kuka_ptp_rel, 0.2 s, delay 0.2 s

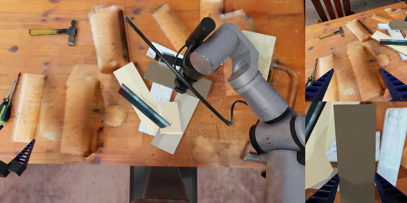R joints -71 -33 42 -71 -76 93 -114, 433 -60 106, -7 30 -95, 93 -31 -16, 70. L joints 66 49 70 -130 126 53 137, 237 418 281, 75 -30 -59, -37 -93 0, 103. Camera 291 5 833, 8 4 -100, 1 -100 -4

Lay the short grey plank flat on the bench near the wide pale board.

R: PTP_REL {A1 0.26, A2 -0.38, A3 -0.03, A4 -0.41, A5 0.00, A6 -0.09, A7 0.49}
R: GRIP(30.0)
